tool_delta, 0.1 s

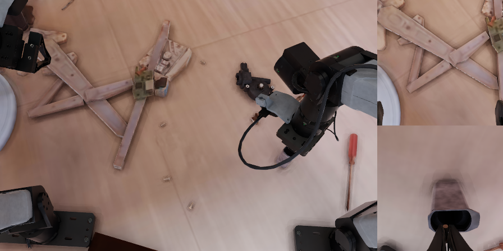R 225 616 286, 1 100 -3, 69 2 72, 6. L -311 460 402, 11 87 48, 97 0 -24, 97. Camera 709, 0 88 48, 100 0 0

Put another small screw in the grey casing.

R498502498499501500494 L500500500500500500501
